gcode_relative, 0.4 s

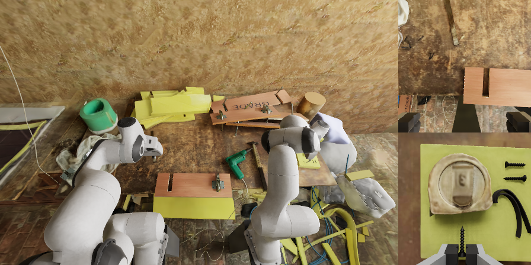R 485 -722 66, -3 -2 -100, -99 13 3, 7. L 332 308 328, 2 1 -100, 0 -100 -1, 78. Camera -117 35 1091, 62 -2 -79, -4 -100 -1

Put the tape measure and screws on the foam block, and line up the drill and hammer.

T1 G91 G1 X-3.0 Y3.1 Z-1.8 A0.1 B-0.1 C-0.3 S3.8
